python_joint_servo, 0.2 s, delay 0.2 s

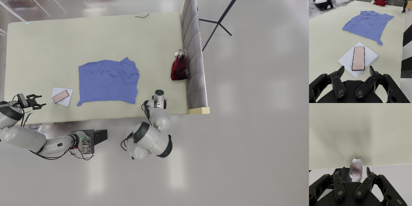R joints -92 18 52 -155 -38 135 3, 211 -486 31, -41 7 -91, -13 -99 -1, 77. L joints 11 28 44 -123 -57 106 152, 392 598 118, 31 -57 -77, -88 -48 0, 89. Camera 183 -469 1315, 10 0 -100, -6 -100 -1
right.servo_j([-1.607, 0.309, 0.906, -2.697, -0.668, 2.360, 0.050])
right.gripper.move(0.077)
left.servo_j([0.193, 0.485, 0.775, -2.141, -0.994, 1.851, 2.650])
left.gripper.move(0.089)

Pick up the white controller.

right.gripper.move(0.074)
left.servo_j([0.193, 0.485, 0.773, -2.142, -0.994, 1.851, 2.650])
left.gripper.move(0.088)
